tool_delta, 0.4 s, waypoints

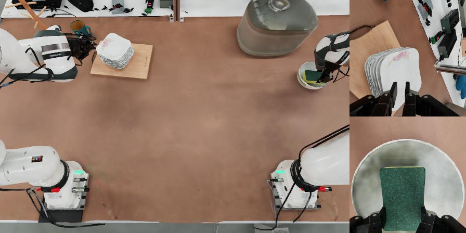R 760 974 597, 4 100 -3, 17 2 99, 54. L -410 824 690, 41 66 63, 43 -75 51, 18. Camera 1032, -1 93 36, 100 1 0

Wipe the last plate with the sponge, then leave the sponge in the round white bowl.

R504505500498505499518 L491500482502496499501
